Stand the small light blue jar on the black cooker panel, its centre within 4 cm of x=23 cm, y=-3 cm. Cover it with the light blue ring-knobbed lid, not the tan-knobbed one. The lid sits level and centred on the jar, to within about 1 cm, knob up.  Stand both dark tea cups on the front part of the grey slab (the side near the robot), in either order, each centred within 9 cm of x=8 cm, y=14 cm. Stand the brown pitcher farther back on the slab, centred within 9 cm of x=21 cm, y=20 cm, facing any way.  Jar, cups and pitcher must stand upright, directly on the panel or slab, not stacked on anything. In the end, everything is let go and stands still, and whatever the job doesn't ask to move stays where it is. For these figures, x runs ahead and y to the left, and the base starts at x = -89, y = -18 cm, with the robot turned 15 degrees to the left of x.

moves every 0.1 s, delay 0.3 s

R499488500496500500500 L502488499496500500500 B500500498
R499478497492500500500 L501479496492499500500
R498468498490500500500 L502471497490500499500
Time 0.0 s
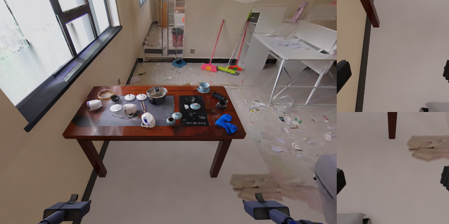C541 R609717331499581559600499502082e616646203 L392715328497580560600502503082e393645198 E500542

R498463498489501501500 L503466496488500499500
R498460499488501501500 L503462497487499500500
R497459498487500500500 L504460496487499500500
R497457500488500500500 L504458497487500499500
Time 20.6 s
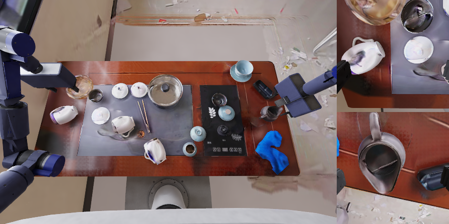C571 R621670316500600502462498593082e673595246 L393650325500600500600500501082e386630256 E500572

hold
hold
hold
hold
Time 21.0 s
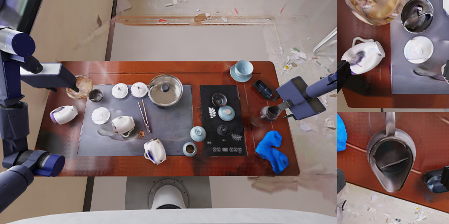C571 R622671314500600501459499591082e676592245 L393650325500600500600500501082e386630256 E500572

R500506499
R501512499500499500500
R500508499
R500508499500499500500
R500512499
R500508499
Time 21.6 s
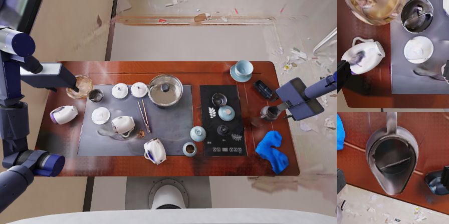C571 R623674314500600501458499591082e675593244 L393650325500600500600500501082e386630256 E500572

R500508500499499500500
R500512500
R499507500
R500508500
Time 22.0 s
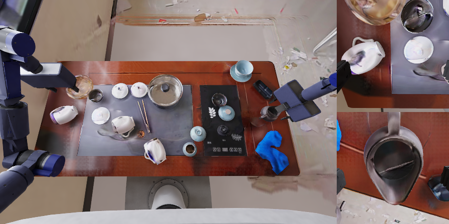C571 R623678314500600500457500590082e674594244 L393650325500600500600500501082e386630256 E500572

R500512500
R499508500
R499502500500500501495
R500500500500500501495
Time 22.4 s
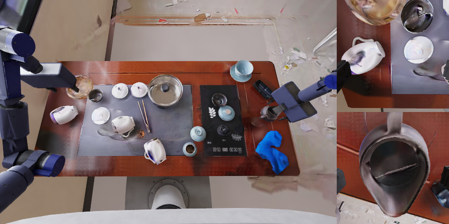C571 R623682314500600500457500590082e673596244 L393650325500600500600500501082e386630256 E500572

R500500500500500500491
R500500500500500500491
R500500500500500500491
R500500500500500500491
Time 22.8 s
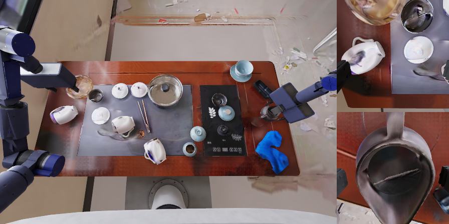C571 R622683314500600500457500590076e673597244 L393650325500600500600500501082e386630256 E500572

R500500500500500500491
R500500500500500500491
R500500500500500500491
R500500500500500500491
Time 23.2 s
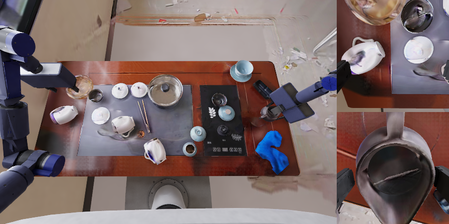C571 R622683314500600500457500590064e673597244 L393650325500600500600500501082e386630256 E500572

R500500500500500500491
R500500499500500500495
R500500500500500500495
R500485500500500500495
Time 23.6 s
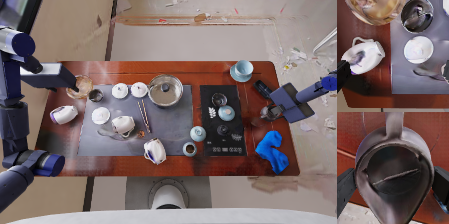C571 R622683314500600500457500590060e673597244 L393650325500600500600500501082e386630256 E500572

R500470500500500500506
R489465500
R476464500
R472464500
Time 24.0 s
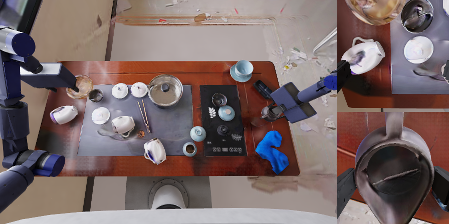C571 R622679313499600500457500590060e673596244 L393650325500600500600500501082e386630256 E500572

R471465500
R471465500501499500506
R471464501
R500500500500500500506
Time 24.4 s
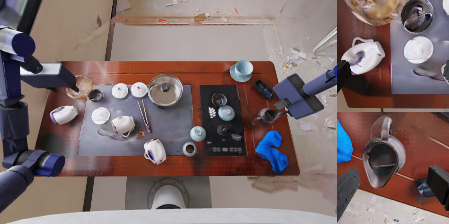C571 R613664313500600500457500590057e673594249 L393650325500600500600500501082e386630256 E500572

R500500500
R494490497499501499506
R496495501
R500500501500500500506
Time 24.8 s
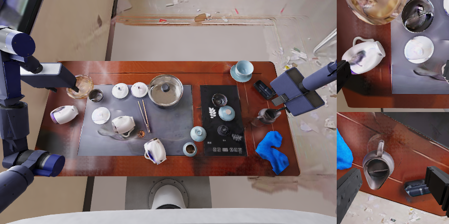C571 R607655311501600500457501590054e670595254 L393650325500600500600500501082e386630256 E500572

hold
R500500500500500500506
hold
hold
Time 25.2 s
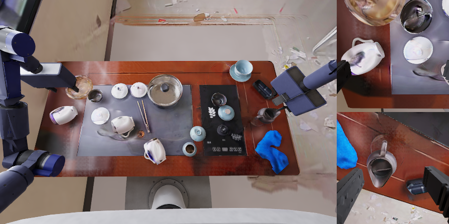C572 R609653309500600500457500590050e672595252 L397650322500600500600500501082e390630254 E500572

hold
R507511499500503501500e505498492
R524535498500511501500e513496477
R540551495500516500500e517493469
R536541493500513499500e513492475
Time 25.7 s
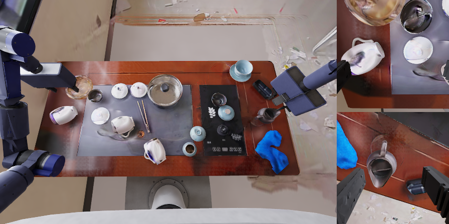C572 R609655309499600501458499591048e674594249 L396650322500600500600500501082e390630253 E500572

R517518495500505499500e506496490
R503503498
hold
hold
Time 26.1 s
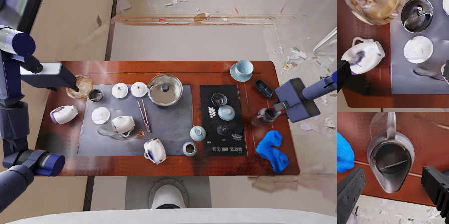C572 R621670307500600500475499597048e678593241 L397650322500600500600500501082e390630254 E500572

hold
R501506500500501500531
R501512501500501500531
R500508500499500500518
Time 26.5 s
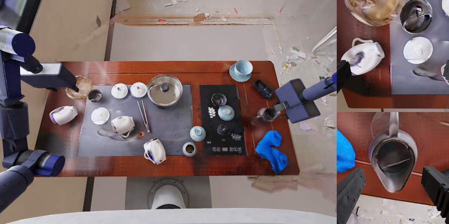C572 R622671307500600501475499597048e678593241 L397650322500600500600500501082e390630254 E500572

R499508500
R499512501
R500508500
R500508500
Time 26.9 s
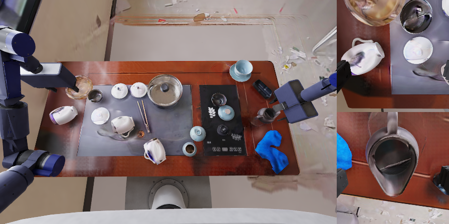C572 R622674308500600500476500597079e677594241 L397650322500600500600500501082e390630254 E500572

R500512500
R499508500
R499508500
R500512500
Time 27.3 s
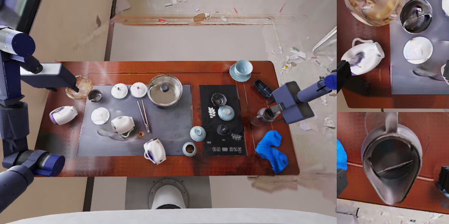C572 R622678308500600500476500597079e676596240 L397650322500600500600500501082e390630254 E500572

R500508499
R499502500500500500495
R499500500500500500495
R500500500500500500491
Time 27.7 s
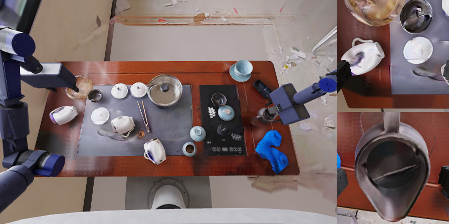C572 R622682308500600500476500597079e675598240 L397650322500600500600500501082e390630254 E500572

R500500500500500500491
R500500500500500500491
R500500500500500500491
R500500500500500500491
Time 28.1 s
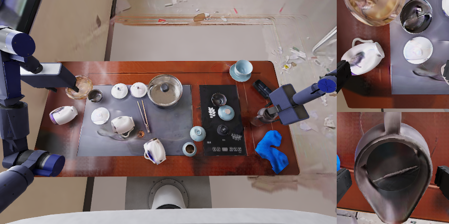C572 R622682308500600500476500597071e675598240 L397650322500600500600500501082e390630254 E500572

R500500500500500500491
R500500500500500500491
R500500500500500500491
R500500500500500500495
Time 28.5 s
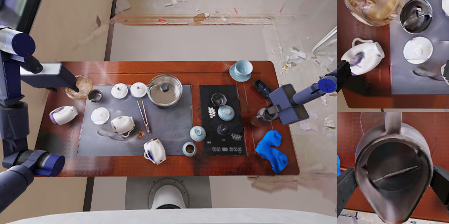C572 R622682308500600500476500597060e675598240 L397650322500600500600500501082e390630254 E500572

R500500500500500500495
R500485500500500500495
R500470500500500500506
R488465500
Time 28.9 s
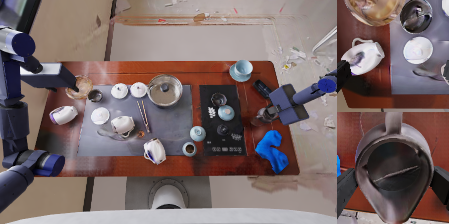C572 R622682308500600500476500597060e675598240 L397650322500600500600500501082e390630254 E500572

R476464500
R471464501
R471464501
R471464501
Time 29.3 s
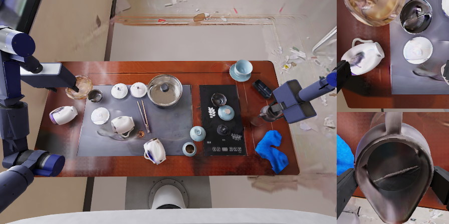C572 R617669307500600500476500597060e675595244 L397650322500600500600500501082e390630254 E500572

R471464501
R470464501
R470464501
R483480501
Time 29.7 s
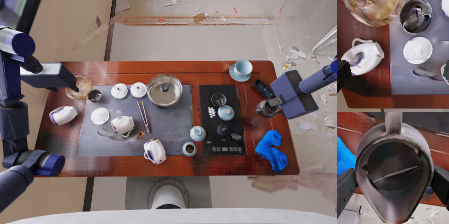C572 R605653307500600500476500597060e670597252 L397650322500600500600500501082e390630254 E500572

R496495501
hold
hold
hold
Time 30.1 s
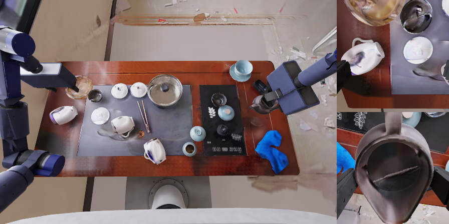C572 R597644308499600501475499597060e664599260 L397650322500600500600500501082e390630254 E500572

R495503501500502500500e496504501
R482512504500507501500e485513505
R465523507499512502500e470524510
R448532508497515503500e455531514
R432536506496517503500e442535515
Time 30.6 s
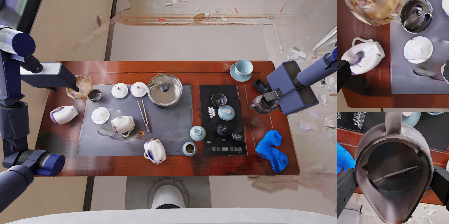C572 R594646308500600501481499598060e660602261 L397650322500600500600500501082e390630254 E500572

R421537501497518501500e432534514
R413535496498518500500e424531511
R409528491499516499500e421524508
R410521486500514498500e422517505
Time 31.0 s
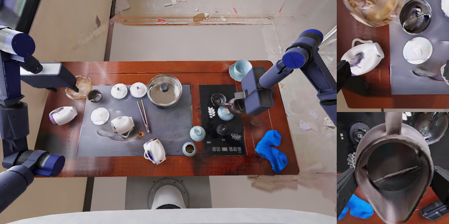C572 R572659310497600497505503600060e642613265 L397650322500600500600500501082e390630254 E500572

R417512484502512498500e428510502
R430505485503510498500e439505499
R448501488503506499500e455501498
R468499492502503500500e474500498
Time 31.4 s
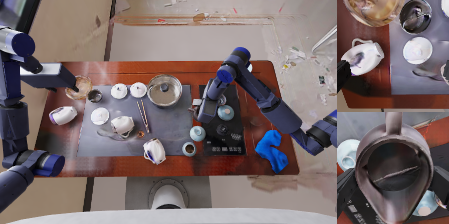C572 R531672305499600497533503594060e608623268 L397650322500600500600500501082e390630253 E500572

R488499497e490500499
R498500499
hold
hold
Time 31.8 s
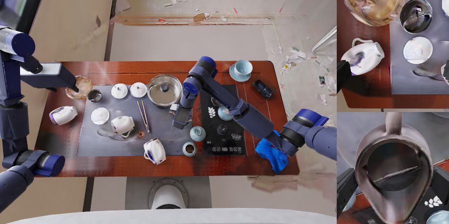C572 R516672301500600500539500592060e593624267 L397650322500600500600500501082e390630253 E500572

hold
R499504502
R498509505
R499510505
R499510505
R498511505
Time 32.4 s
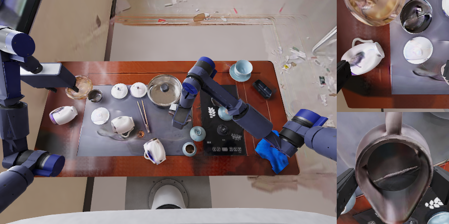C572 R516674302500600500539500592060e592624267 L397650322500600500600500501082e390630253 E500572

R498511505
R499510503
R500510501
R500508500
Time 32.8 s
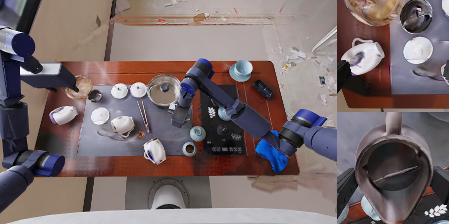C572 R515678304500600500539500592060e592624267 L397650322500600500600500501082e390630253 E500572

R500506500
R500503500500500500514
R500501500500500500513
R500500500500500500505
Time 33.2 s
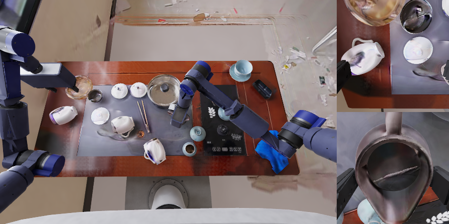C572 R515682305500600500539500592060e592624266 L397650322500600500600500501082e390630253 E500572

hold
hold
hold
R500487500
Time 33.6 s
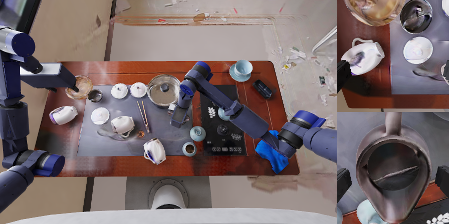C572 R515682305500600500539500592073e592624266 L397650322500600500600500501082e390630253 E500572

R500474500
R503469489500500500510
R506467478500500500510
R504482487
R501497497
hold
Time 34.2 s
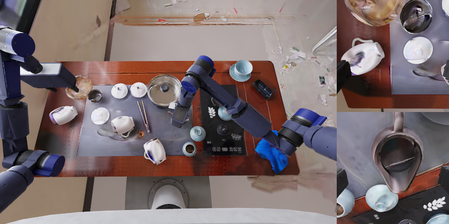C572 R515671302499600501539499592080e592623267 L397650322500600500600500501082e390630253 E500572

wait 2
R502503493501495500500e505501498
R507509472502481499500e518505494
R514516447501466499500e530507489
R519519432500460500500e537507486
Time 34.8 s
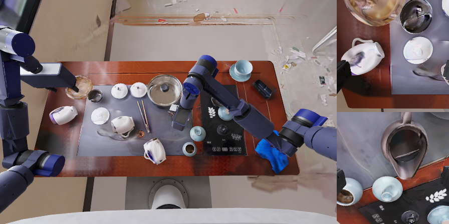C572 R516669298500600501536499593082e595624266 L397650322500600500600500501082e390630253 E500572

R521516432498464500500e535505487
R516509453498476499500e522502491
R507503482499491500500e509501497
R502501497
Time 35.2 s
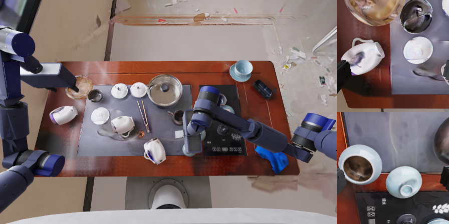C572 R524676272499600501482499598082e605626263 L397650322500600500600500501082e390630254 E500572

hold
hold
hold
R499506500
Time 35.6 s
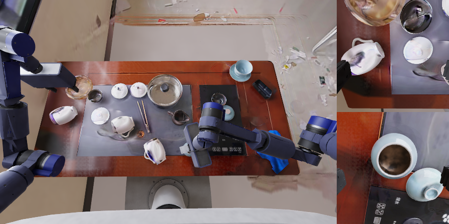C572 R526677267499600500474500596082e610627261 L397650322500600500600500501082e390630254 E500572

R499512500
R500507500
R501508500
R500513500
R500508500
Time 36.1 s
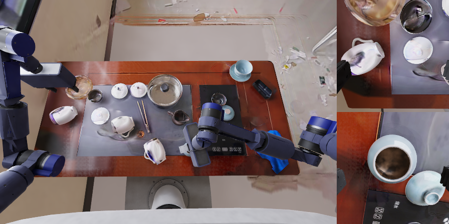C572 R525679267499600500474500597082e610627260 L397650322500600500600500501082e390630254 E500572

R500507500
R500512500
R500508500
R500508500
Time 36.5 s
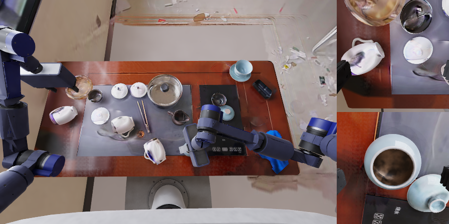C572 R525683267499600500474500597082e611628259 L397650322500600500600500501082e390630254 E500572

R500512500
R501514500
R501514500
R500508499
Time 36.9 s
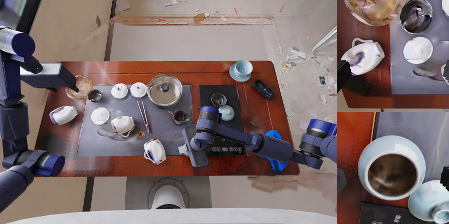C572 R525687268499600500474499597082e611628258 L397650322500600500600500501082e390630254 E500572

R500502499500500500495
R500500500500500500495
R500500500500500500491
R500500500500500500491
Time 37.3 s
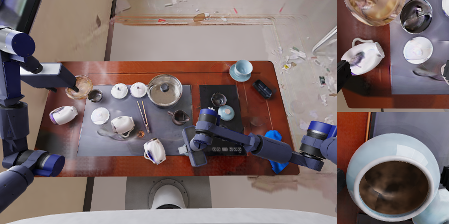C572 R525691268499600500474500597081e612629257 L397650322500600500600500501082e390630254 E500572

R500500500500500500491
R500500500500500500491
R500500500500500500491
R500500500500500500491
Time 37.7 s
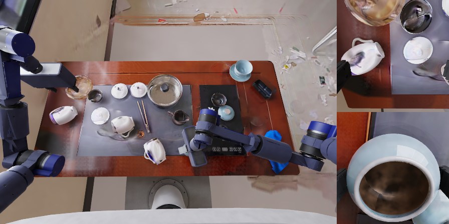C572 R525691267499600500474500597070e612629257 L397650322500600500600500501082e390630254 E500572

R500500501500500500491
R500500500500500500495
R500499500500500500495
R500485500500500500495
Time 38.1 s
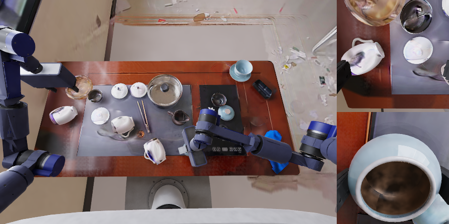C572 R525691267499600500474500597065e612629257 L397650322500600500600500501082e390630254 E500572

R500470500500500500506
R508465511
R516463521
R519463524
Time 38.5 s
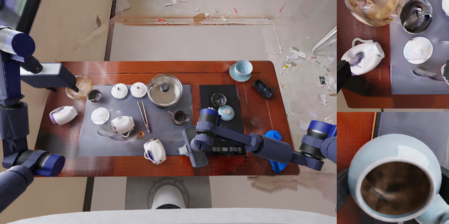C572 R526687267500600500473500596065e612628258 L397650322500600500600500501082e390630254 E500572

R519463524
R511479514
R503496504
hold
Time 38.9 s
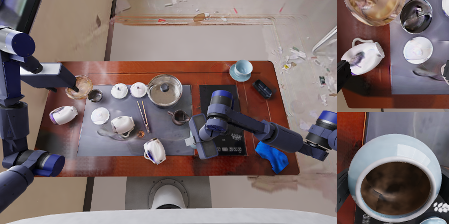C572 R532671275499600500474500596065e615624265 L397650322500600500600500501082e390630254 E500572

hold
R511509515500510500500e510498499
R538527551499530499500e533493497
R564537576500543499500e548488495
R559528564501535500500e540489495
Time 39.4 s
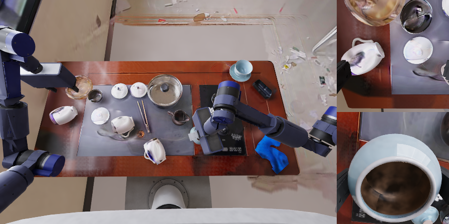C572 R534668279499600500477499597065e618622267 L397650322500600500600500501082e390630254 E500572

R529511527501514500500e517495497
R506501504
hold
hold
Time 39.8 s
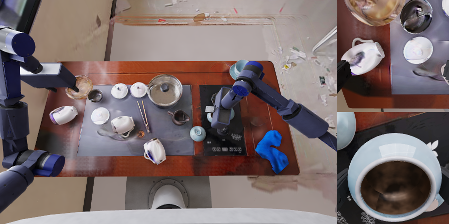C572 R556680305500600501526499597065e632618266 L397650322500600500600500501082e390630254 E500572

hold
R500506500
R500513500
R500508499
R500507500
R500512500
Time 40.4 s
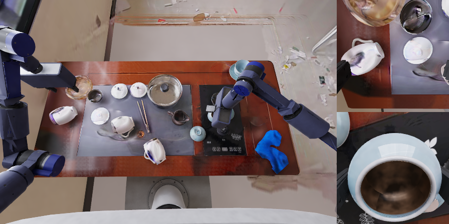C572 R555683305500600501526499597065e633618265 L397650322500600500600500501082e390630254 E500572

R500508499
R499508500
R500512501
R500508499
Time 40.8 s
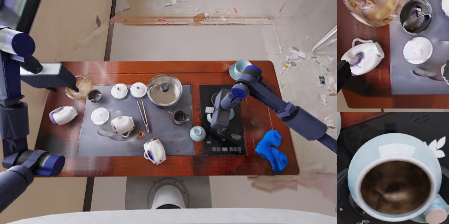C572 R555686304500600501526499597065e633619264 L397650322500600500600500501082e390630254 E500572

R500504499
R500504500
R500502500500500500514
R500501500500500500511
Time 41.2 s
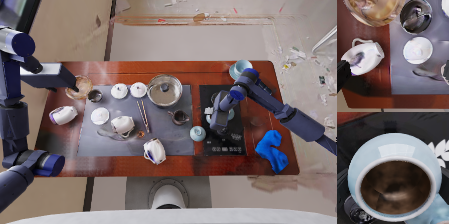C572 R555690304500600501526499597065e633620263 L397650322500600500600500501082e390630254 E500572

hold
hold
hold
hold
